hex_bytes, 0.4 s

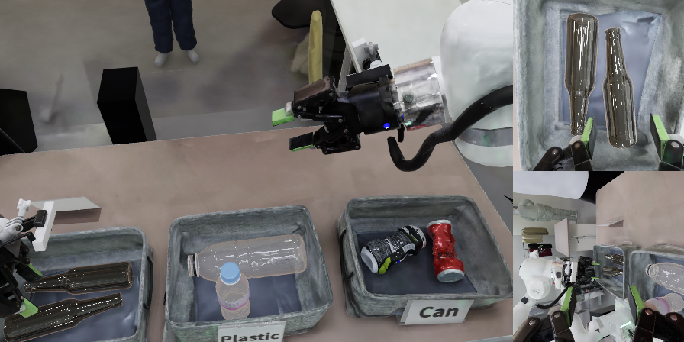R 45 414 443, -89 45 12, 46 88 10, 65. L -377 634 281, 25 96 -9, 30 -16 -94, 64. Camera 748, 0 75 66, 100 0 0

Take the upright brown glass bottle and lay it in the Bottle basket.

80080080080080080041782B82073B800800800430
